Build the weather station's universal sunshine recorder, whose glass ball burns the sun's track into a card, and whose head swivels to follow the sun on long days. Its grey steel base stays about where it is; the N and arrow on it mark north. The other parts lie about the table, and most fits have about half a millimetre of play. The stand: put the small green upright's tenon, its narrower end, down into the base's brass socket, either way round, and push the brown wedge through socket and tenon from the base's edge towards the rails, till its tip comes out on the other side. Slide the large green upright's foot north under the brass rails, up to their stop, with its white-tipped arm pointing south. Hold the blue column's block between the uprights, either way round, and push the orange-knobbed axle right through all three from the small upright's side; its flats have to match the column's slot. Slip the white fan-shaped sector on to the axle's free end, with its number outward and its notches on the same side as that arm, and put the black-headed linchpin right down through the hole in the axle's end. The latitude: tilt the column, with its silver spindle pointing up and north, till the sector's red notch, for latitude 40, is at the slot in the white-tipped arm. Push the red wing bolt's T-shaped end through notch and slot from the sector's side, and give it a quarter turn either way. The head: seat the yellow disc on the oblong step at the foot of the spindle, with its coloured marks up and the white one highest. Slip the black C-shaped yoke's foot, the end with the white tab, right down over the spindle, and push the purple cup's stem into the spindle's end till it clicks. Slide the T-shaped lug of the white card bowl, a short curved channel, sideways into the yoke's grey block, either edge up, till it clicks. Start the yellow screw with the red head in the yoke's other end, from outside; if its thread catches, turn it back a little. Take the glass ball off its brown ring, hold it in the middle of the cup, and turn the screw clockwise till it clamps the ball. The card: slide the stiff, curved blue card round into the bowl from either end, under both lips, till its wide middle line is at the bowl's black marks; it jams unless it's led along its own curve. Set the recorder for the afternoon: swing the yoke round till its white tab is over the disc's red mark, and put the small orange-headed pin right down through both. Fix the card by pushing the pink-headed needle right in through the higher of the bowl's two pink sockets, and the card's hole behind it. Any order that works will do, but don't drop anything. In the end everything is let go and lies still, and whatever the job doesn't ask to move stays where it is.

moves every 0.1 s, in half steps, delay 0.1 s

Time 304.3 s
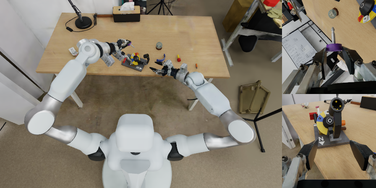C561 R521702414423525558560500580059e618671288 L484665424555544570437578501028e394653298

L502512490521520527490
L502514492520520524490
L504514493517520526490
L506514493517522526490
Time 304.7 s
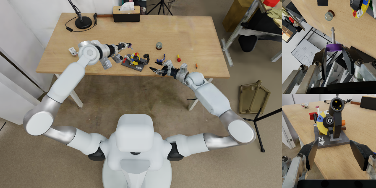C561 R521702414423525558560500580059e618671288 L484668423557545569425562522028e392654298

L507514493519522526490e489514516
L507514495517520526490
L513518495515522528490
L513518495517522528490
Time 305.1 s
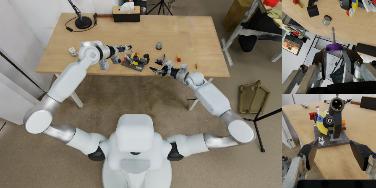C561 R521702414423525558560500580059e618671288 L485671422558548567419541541028e390656300

L511516496517520528490
L513518495515518528490
L517520497514518529490
L519522498514520531490e529478500
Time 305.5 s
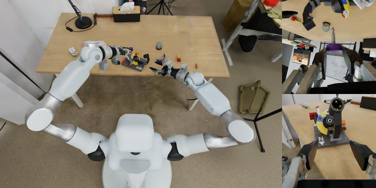C561 R521702414423525558560500580059e618671288 L487674421556552565419518556027e391656303

L519520498514520531490e536470493
L513518498516516532490
L515518499514516531490
L521524496514516531490e545470491
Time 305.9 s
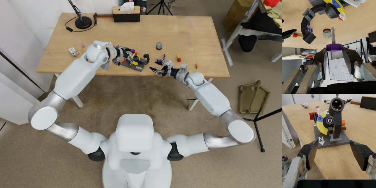C561 R521702414423525558560500580059e618671288 L490679421552557564426492567027e397652303

L523526499514516531490e557462483
L518524500515512536490
L520524502515512536490
L529528500516512534490
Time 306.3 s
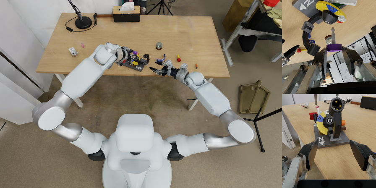C561 R521702414423525558560500580059e618671288 L493684422543562565438468572027e407647301

L531528500514510533490e579462471
L533532500515510536490e595458464
L524528503517508536490
L512520500510504520490
